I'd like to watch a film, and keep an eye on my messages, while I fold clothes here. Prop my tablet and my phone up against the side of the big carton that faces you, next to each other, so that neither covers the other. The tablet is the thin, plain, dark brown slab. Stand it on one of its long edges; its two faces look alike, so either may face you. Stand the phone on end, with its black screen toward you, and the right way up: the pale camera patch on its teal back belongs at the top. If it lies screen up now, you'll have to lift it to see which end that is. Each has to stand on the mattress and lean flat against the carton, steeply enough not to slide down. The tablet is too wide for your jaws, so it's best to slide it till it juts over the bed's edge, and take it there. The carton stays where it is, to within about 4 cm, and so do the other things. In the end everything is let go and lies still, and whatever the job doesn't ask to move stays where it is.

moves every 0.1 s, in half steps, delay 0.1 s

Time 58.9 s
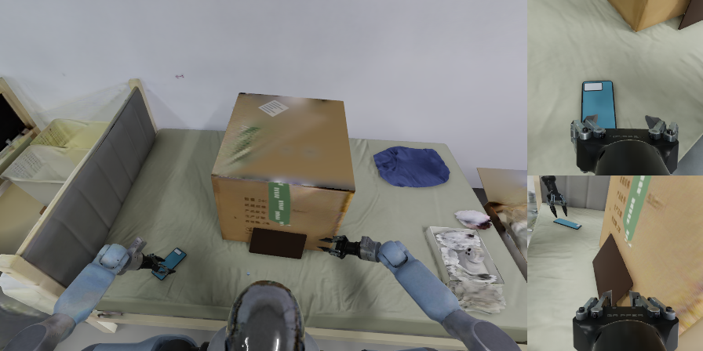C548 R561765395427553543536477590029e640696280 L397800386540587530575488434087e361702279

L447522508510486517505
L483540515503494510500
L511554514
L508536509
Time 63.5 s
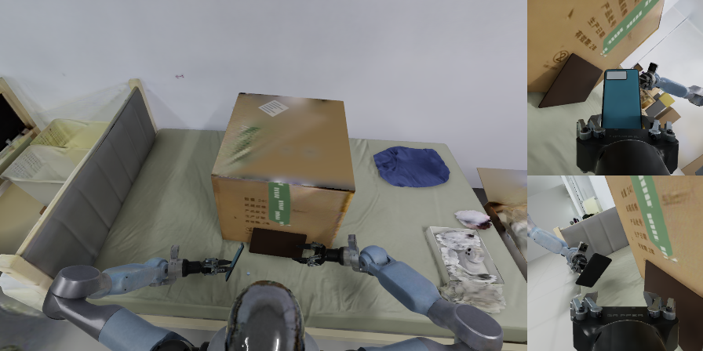C548 R530758381406526521531542585083e638699292 L477769373599505510510427433071e371694319

R425478461449500540512e488504542 L612440477488494453490
R429478470456500536510e485500546 L592450478489496462490
R429482475462500530505 L573456482494498471490
R431488490480500517500 L538470494499498482490
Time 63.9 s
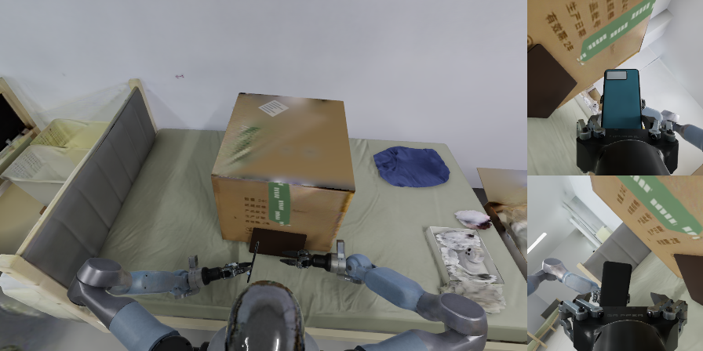C548 R515753375402505517515574565101e635701300 L496761370597479515492421439071e377702329

R431502497491498505500 L517480497500500493490
R457500502e485492537 L505486504
R486500499e492488518 L503486505e504492507
L504486502
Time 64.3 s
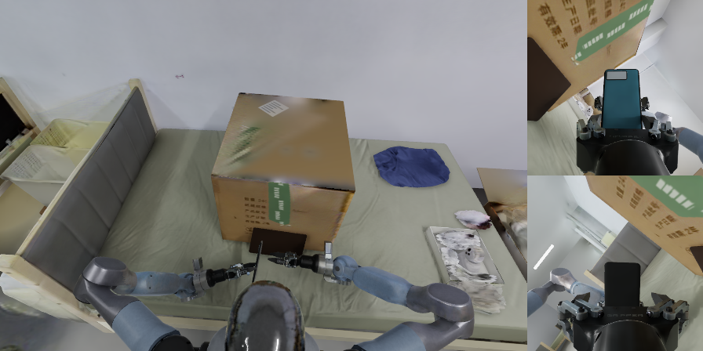C548 R505752374401501516511579560102e632702307 L499759369596475516490421440071e378705331

L504486502
L503490501
L501492502
L501494502
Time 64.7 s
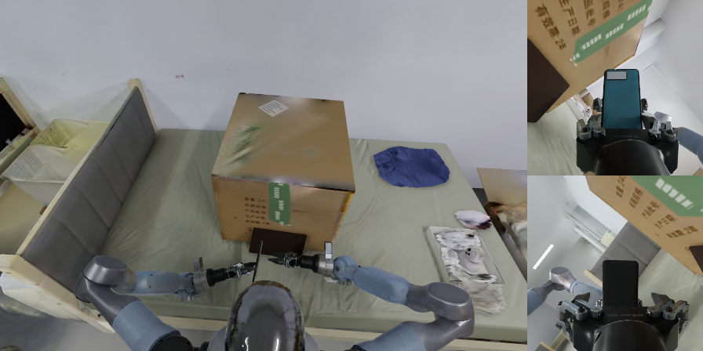C548 R505752374401502516511579560102e632701308 L499758369595474516489421439071e379704331

hold
hold
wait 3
R483500503
R465500504
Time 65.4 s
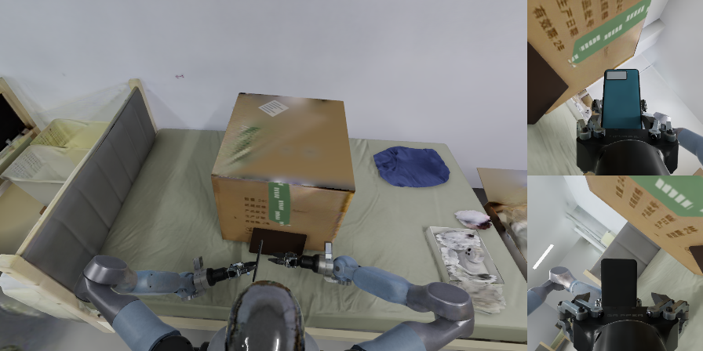C548 R504752375401502517511579560102e632701308 L499757369595474516489422439071e379704331

R460500503503500501500
R463500501
R468502501500500500492e482488532
R472500500500498500492e483484531
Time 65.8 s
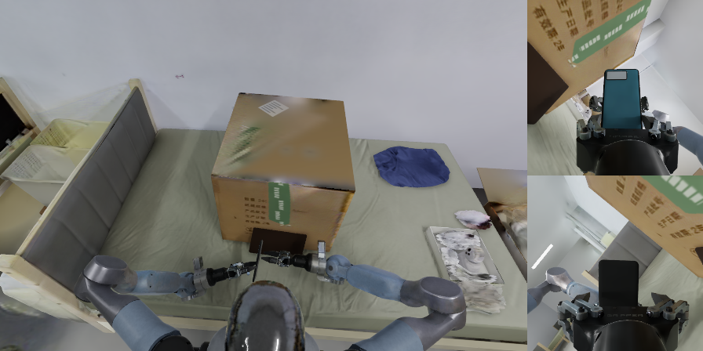C548 R498753376401501517512578561102e629702313 L499758369595474516489422439071e379704331

R485500498500498500460
R496500500500500500460
R500502500500500500463
R502502499499500498481
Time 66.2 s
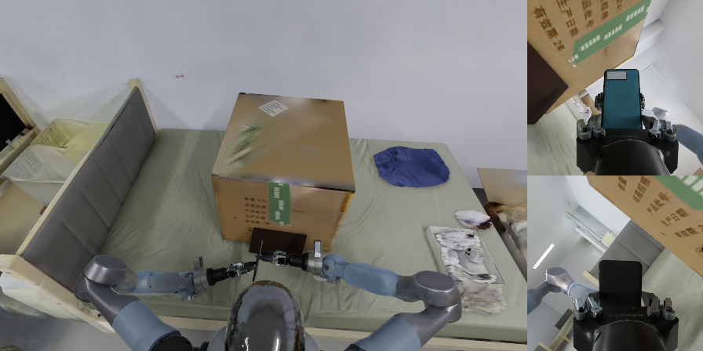C548 R495752376401501516511578561071e627700316 L499757369595474516489422439071e379704331

R502502499499500498480
R502502499500500500480
hold
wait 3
L500500500500500500507
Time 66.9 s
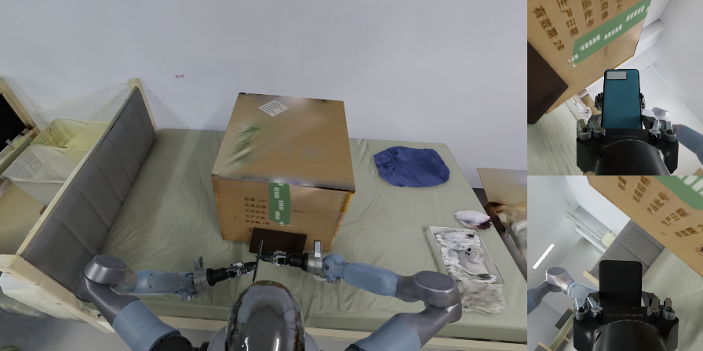C548 R495752376401501516511578561071e627700316 L499758369595474516489422439071e379704331

hold
hold
hold
hold
L500500500500500500514
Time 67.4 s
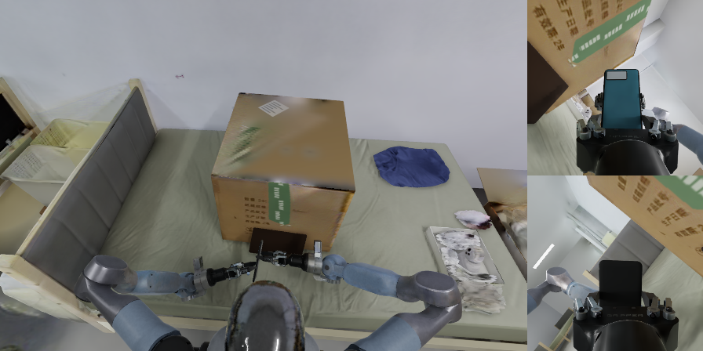C548 R495752376401501516511578561071e627700316 L499758369595474516489422439071e379704331

L500500500500500500514
L498500501500500500511
R496494500
R497496499
